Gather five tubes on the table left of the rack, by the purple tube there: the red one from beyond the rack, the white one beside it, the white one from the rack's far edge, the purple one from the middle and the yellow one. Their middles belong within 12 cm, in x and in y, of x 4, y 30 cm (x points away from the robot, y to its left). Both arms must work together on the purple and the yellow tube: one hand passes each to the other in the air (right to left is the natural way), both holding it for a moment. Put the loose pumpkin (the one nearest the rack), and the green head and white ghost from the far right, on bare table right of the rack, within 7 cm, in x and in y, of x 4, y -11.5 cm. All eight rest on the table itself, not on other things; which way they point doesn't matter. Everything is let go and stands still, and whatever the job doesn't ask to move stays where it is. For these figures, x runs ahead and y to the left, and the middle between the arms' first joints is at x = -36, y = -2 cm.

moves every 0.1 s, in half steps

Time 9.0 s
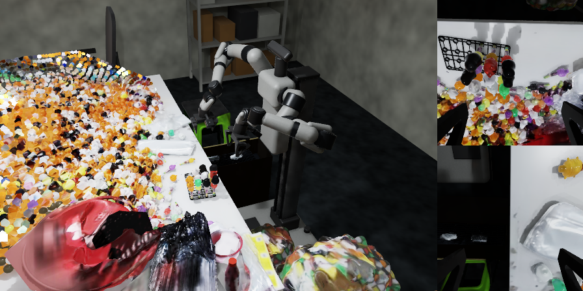C534 R474780692498600498407498464089e506693763 L509750605474596490539501408088e599714577

L499498497e500500500
L496500483502492501500e502502501
L489494468503486503500e504504500
L482490451504478506500e504506500
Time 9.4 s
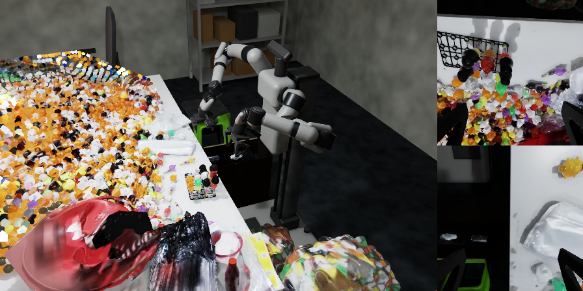C534 R474780692498600498407498464089e506693763 L509749603474596490541501409088e599714577

L476486433505472508500e504508500
L473482424507466509500e504510500
L471482412511462511500e503512499
L472480404512460513500e503516499
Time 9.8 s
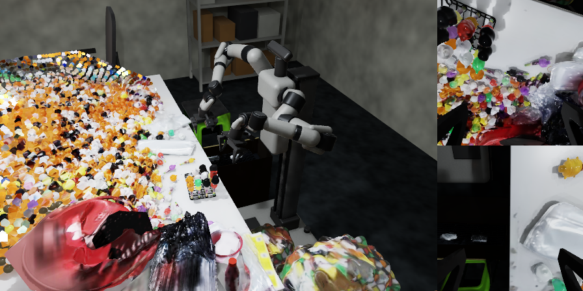C534 R474780692498600498407498464089e506693763 L502746586470595488562510422088e600716577

L473480396513456516500e501522498
L474482394515456516500e496524499
L476488393518456515500e492526499
L477494397520456514500e486526497
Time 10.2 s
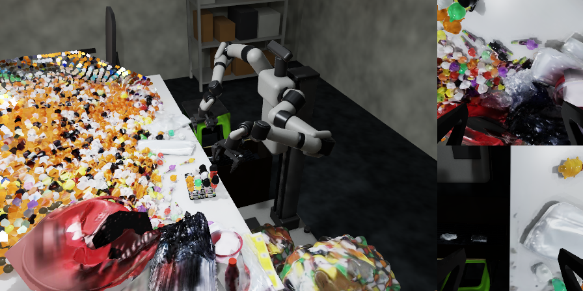C534 R474780692498600498407498464089e506693763 L498743568466593488579522443088e599720576

L474504405523456513500e480528497
L470514414523458513500e473530498
L465524427524462511500e467530498
L459534444525468507500e458528499
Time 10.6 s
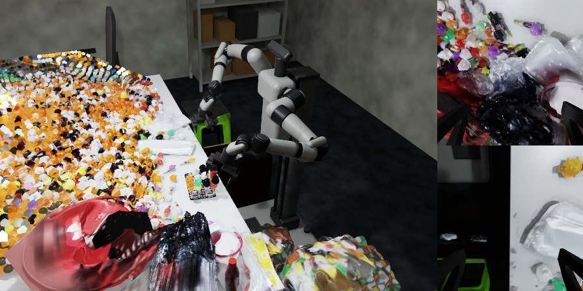C534 R474780692498600498407498464089e506693763 L492746550462592492590535472088e594725576

L450540462526472505500e449524498
L439542481524476505500e442520500
L430544499521482501500e435516501
L423544518518486496500e431510502
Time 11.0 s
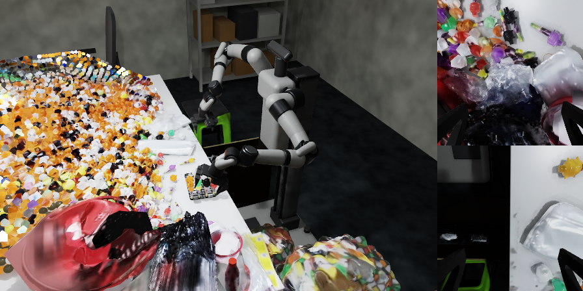C534 R474780692498600498407498464089e506693763 L479758546463593501593537496088e581729575

L416540535513490494500e426502504
L413532549508496495500e427496507
L416530558505500493500e426492509
L420526564502502490500e427486511
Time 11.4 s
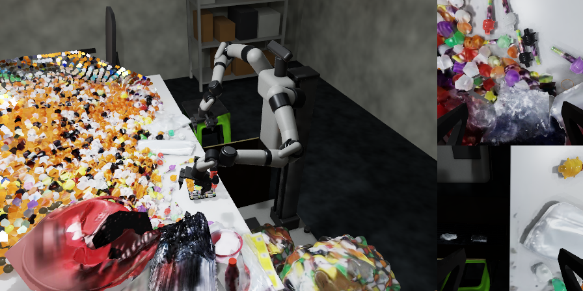C534 R474780692498600498407498464089e506693763 L463766555469595505595531500088e567727577

L425520570497504490500e429480514
L432512568493506491500e434478516
L439508565488506491500e440476518
L448506559486506493500e446474518
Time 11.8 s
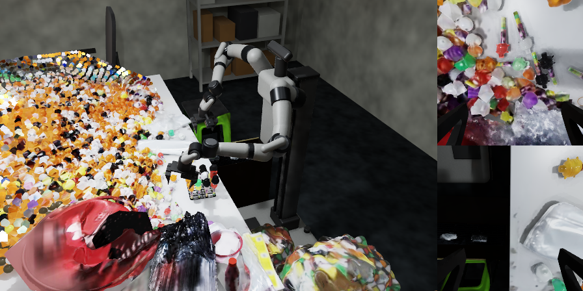C534 R474780692498600498407498464089e506693763 L451769568476597500597524494088e554723579

L456504554486508493500e451474518
L464502544485508494500e457476518
L470500536487506495500e465478515
L477502528489504496500e472482513
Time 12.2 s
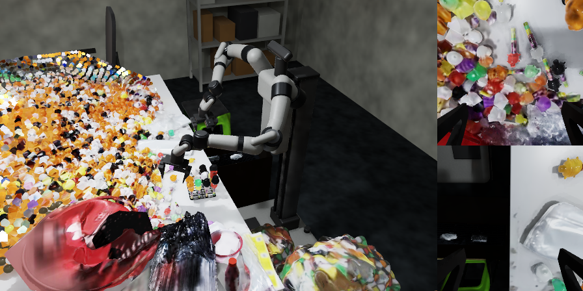C534 R474780692498600498407498464089e506693763 L444768577480598491597519487088e546718582

L484504520491502496500e481488510
L493506512e489496507
L500508506e497500503
L501510503
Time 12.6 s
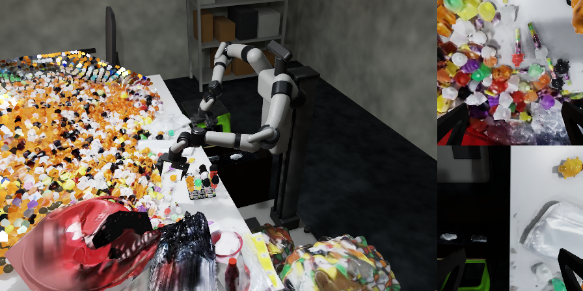C534 R474780692498600498407498464089e506693763 L442767578480597488597518486088e544716583

L501512503
L503512503
L503512503
L501510503
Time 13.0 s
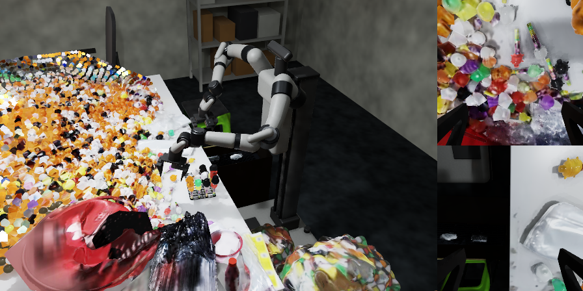C534 R474780692498600498407498464089e506693763 L442768578481597488597518486088e544716584

L499504502
hold
hold
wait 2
R492508488501488503460 L501506498500500500460
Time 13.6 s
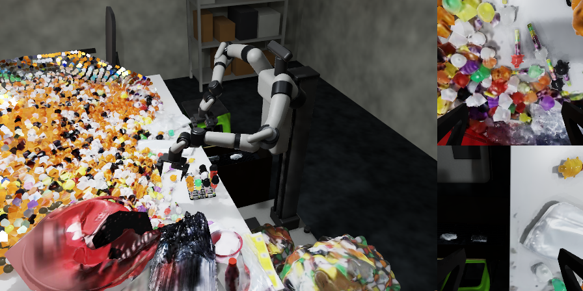C534 R474780692497600498407497463082e506693763 L442768579480597488597518486081e544716584

R485516477501474503460 L499510497500500500460
R486518474501464503472 L497512497500500500466
R486514480503462503493 L499516497500502500486
R487512482503462503500e491488484 L497516497e495490502
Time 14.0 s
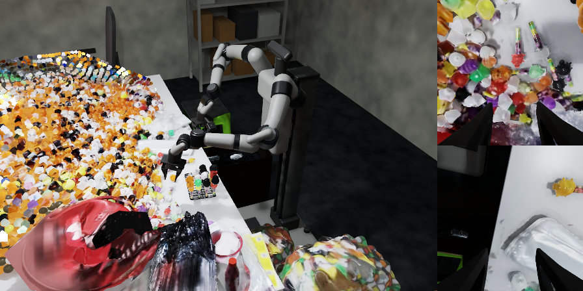C534 R471783688496600499419496442046e504694761 L441771577480597487597518487040e543717584

R487512482502462505500e490488481 L497518497498502499500e495488502
R482508478502462507500 L497516497
R481508478502462507500 L490506498497500503500
R485512482502462505500 L493512497
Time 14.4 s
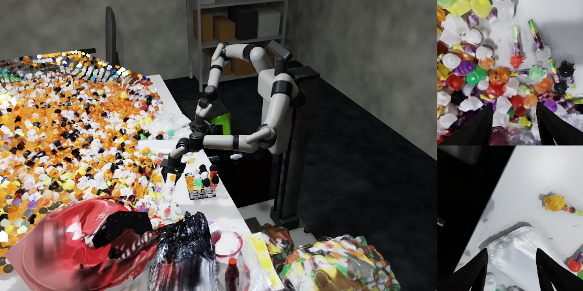C534 R468785683492600498438493422046e502693758 L441774577480597486597518486040e542716585

R491514484503462503500 L494520498497502501500
R489514483505462504500 L494524493496500500500
R487512482505462504500 L496528494
R488512481503460503500 L494530498498502499500
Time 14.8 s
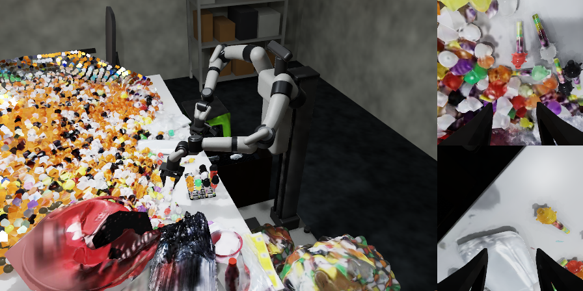C534 R466788680491600498461494408046e500694756 L439779575480596483597518487040e540718587

R487512482503462503500 L493528495496502499500
R485514482502462505500 L493526495
R484510479502462507500 L493526497497502501500
R485510477500460504500 L493526495
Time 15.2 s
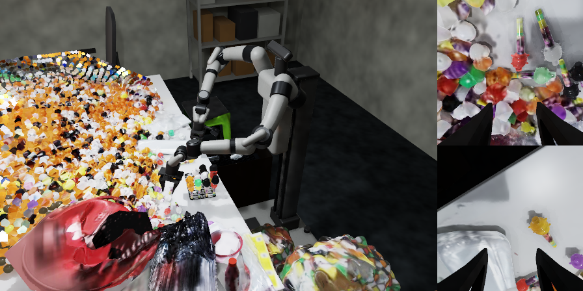C534 R465792678489599498488496401046e497696753 L438784573480596480598517486040e538720589

R486510475500460504500 L493526495497500501500
R483510477502462507500 L493528495
R488512476500462504500 L491526495497500501500
R486510475500462504500 L492524493497500501500
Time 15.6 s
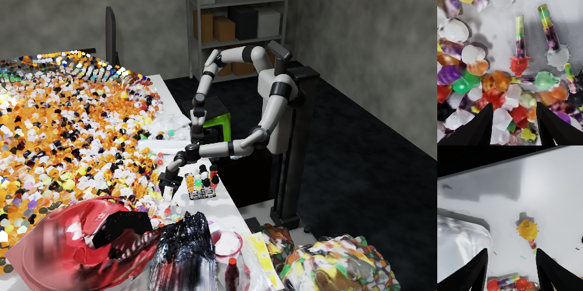C534 R462794674487599496516498401046e495698749 L437790571480595477598517486040e536722591

R485508477500464504500 L491522496497500501500
R494506483501476503500 L494512500
R493506485499484502500 L496508500
R490506486499486502500 L494504498
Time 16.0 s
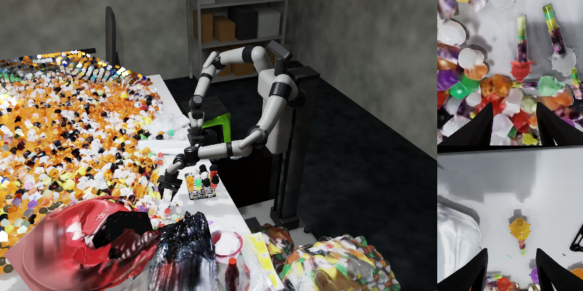C534 R460795672486599494531499405046e493700745 L436793571480595476598517486040e534723593

R490506486499488502500 L497506497
R494506487499490502500 L496504499
R496506488500490500500 L496504499
R495506490500490500500 L496504499
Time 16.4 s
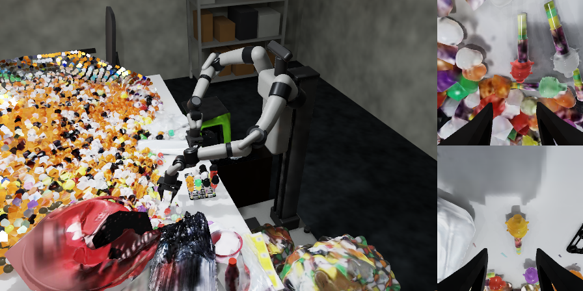C534 R459797670485599493538500407046e491701743 L436795570480595476598517486040e533723594

R494506487499490502500 L496504499
R497504490500492500500 L496502500
R500502494
R500500496
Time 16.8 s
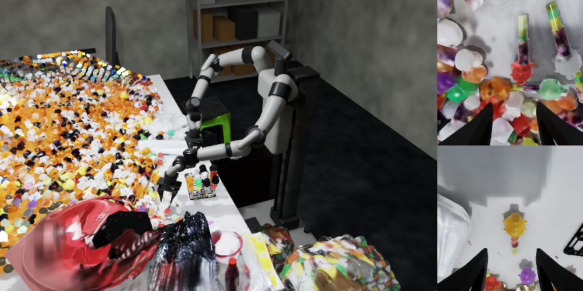C534 R458797669485599493541500409046e491701742 L436796570480595476598517486040e533723594

hold
hold
hold
hold
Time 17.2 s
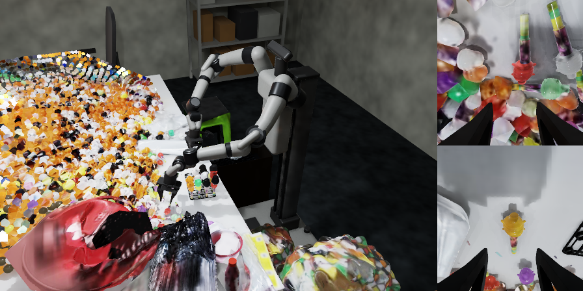C534 R458797669485599493542500409046e491702741 L435795570480595476597517486040e532723595

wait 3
R490522492 L501526498498502499500
R482540485500498500500 L501546498
R492534486 L505542504
R504530491 L499532508
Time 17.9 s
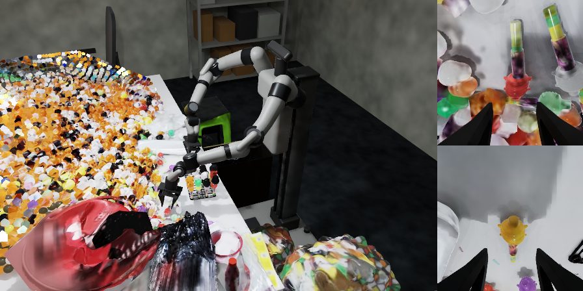C534 R456803667485599493542500409046e489706738 L436803569481595476598516485040e531725597

R501528496 L497524503
R500530500 L497522503501502503500
R502526501 L496518505
R501520498 L499518502
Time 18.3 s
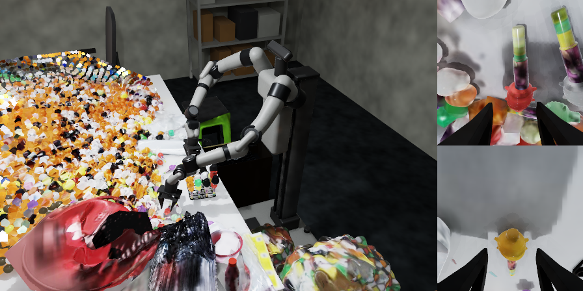C534 R456808667486599493543500410046e489709737 L435806569479595476597518484040e528726600

R500516500 L500516504
R499512497 L499512504
R498512499 L499510504
R499512497 L499510502
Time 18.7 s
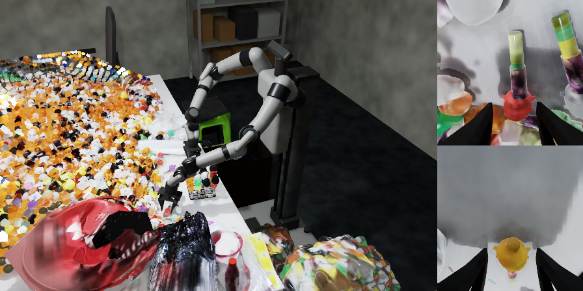C534 R456811667486599493543500410046e489711736 L435809569479595476597518484040e527726602

R499512497 L499510504
R499508497 L500510504
R498504499 L500506504
hold
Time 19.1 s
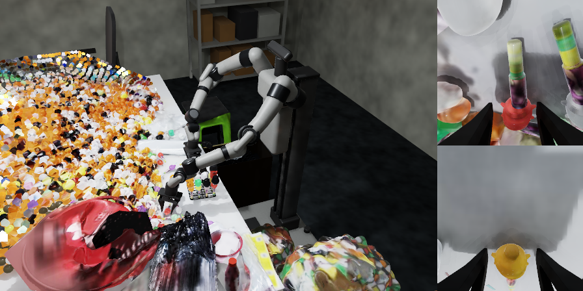C534 R456812667486599493543500410046e489712736 L435810569479595476597518484040e526727603

hold
hold
hold
hold
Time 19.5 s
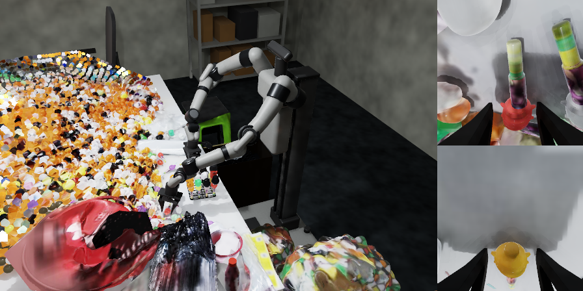C534 R456812666486599493543500410046e489712736 L435810569479595476597518484040e526727603

R500500500499498502460 L500500500500500500460
R500500500500498500460 L500500500500500500460
R500500500500500500468 L498500499500500500475
R502500501500500500476 L500500500500500500475
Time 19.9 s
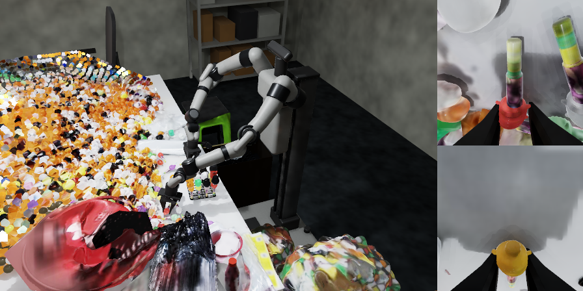C534 R455812666485599492543500410025e489712736 L435810569479595476597518484026e526727603

R502500501500500500476 L499500502500500500475
R499500502500500500476
hold
hold
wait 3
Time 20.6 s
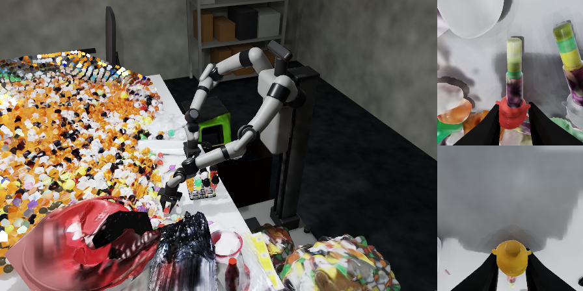C534 R455812666485599492543500410025e489712736 L435810570479595476597518484026e526726603

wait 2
R500484500 L500476500
R501466498 L502452501
R501448498494500498490 L514422486497502497490
R501438498491500496490 L522396465496502499490
